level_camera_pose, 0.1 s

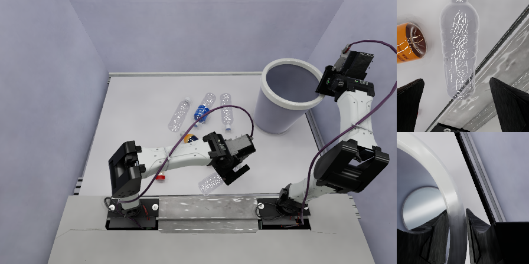R 500 586 536, 26 59 76, 95 -1 -32, 20. L 92 727 237, 27 95 18, 55 0 -83, 86. Camera 851, 0 87 49, 100 0 0
R625646384526559576595499468020 L523682309527595518555500417086

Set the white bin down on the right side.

R625646384527559576594500467059 L526684310531593519555499417086
